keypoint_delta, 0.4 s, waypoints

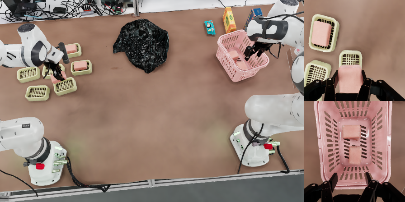R 523 926 720, -1 100 1, 94 1 33, 68. L -531 990 659, 2 100 -2, 37 -2 -93, 55. Camera 1116, -2 90 45, 100 2 0

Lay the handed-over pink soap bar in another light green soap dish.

R501504510504499499494499498 L499495502479502541511499466
